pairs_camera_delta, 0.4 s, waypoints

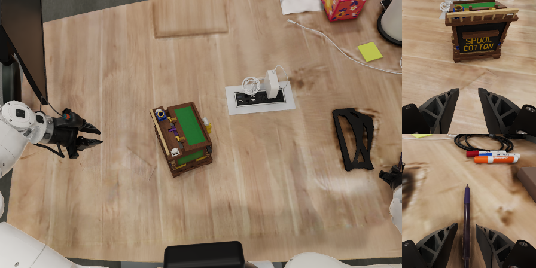R 658 124 1199, 33 -38 86, 91 39 -18, 25. L -308 11 1069, 63 15 76, 27 88 -39, 26. Camera 1169, -1 -40 -91

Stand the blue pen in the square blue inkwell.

R: position x=+0 y=+1 z=+2 rotation rx=-0.3 ry=-0.1 rz=+0.0 grip=-3 | L: position x=+1 y=+0 z=+0
